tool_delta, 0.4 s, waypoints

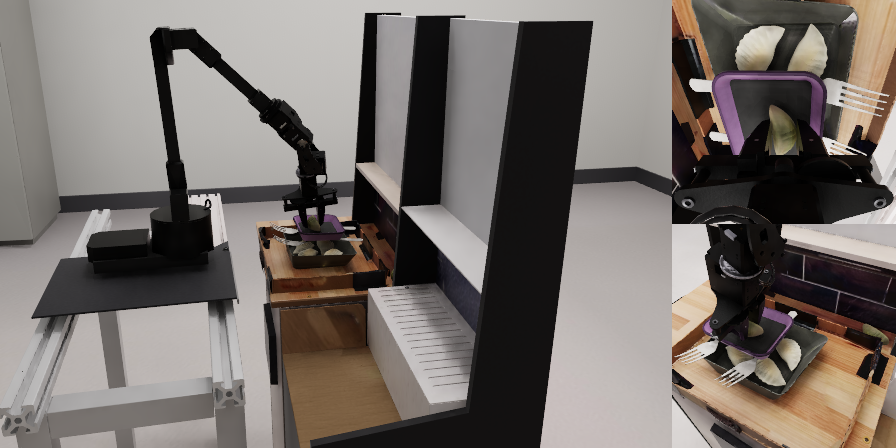R -46 381 1122, 6 96 26, -98 10 -15, 21. Camera 451, 0 33 94, 100 0 0

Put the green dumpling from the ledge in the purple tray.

R499501503499500500485
